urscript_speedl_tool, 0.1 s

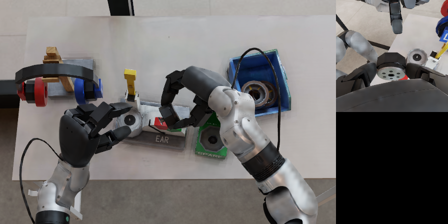R 9 870 311, -66 62 -42, -43 14 89, 41, tips -26 61 129, -28 112 127, -56 47 56. L -77 846 289, 83 26 49, 7 -93 37, 54, tips 14 46 127, 13 109 132, 44 34 51. Camera 1029, 0 94 34, 100 0 0

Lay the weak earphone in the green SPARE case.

speedl(in_tool([-0.053, -0.036, -0.022, 0.04, -0.54, -0.42]), a=5) # right
rq_move(191) # right
set_thumb([0.000, 0.000, 0.000]) # right
set_index([0.000, 0.000, 0.000]) # right
set_middle([0.000, 0.000, 0.000]) # right
speedl(in_tool([0.000, 0.000, 0.000, 0.00, 0.00, 0.00]), a=5) # left
rq_move(96) # left
set_thumb([0.000, 0.000, 0.000]) # left
set_index([0.000, 0.000, 0.000]) # left
set_middle([0.000, 0.000, 0.000]) # left
